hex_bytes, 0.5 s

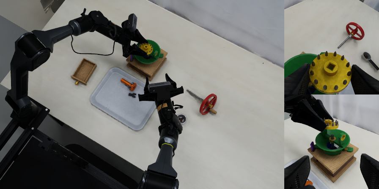R 58 1097 417, -17 37 91, 98 0 18, 67. L 7 1119 559, 82 53 -23, -8 -28 -96, 55. Camera 1307, 0 95 31, 100 0 0

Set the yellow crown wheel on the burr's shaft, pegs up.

800800800800800800528777728875802805AF08CF
